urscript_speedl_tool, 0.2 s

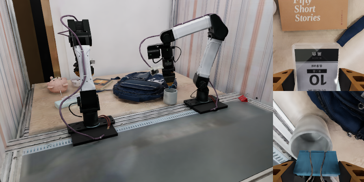R 178 338 1010, 14 99 6, 7 -7 100, 51. L -317 351 1160, 9 97 21, 94 -1 -34, 50. Camera 457, 0 36 93, 100 0 0

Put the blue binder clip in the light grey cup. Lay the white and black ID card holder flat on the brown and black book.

speedl(in_tool([0.003, 0.000, -0.002, -0.01, 0.02, 0.01]), a=5) # right
rq_move(147) # right
speedl(in_tool([0.230, -0.004, 0.082, 0.00, 0.02, 0.05]), a=5) # left
rq_move(148) # left
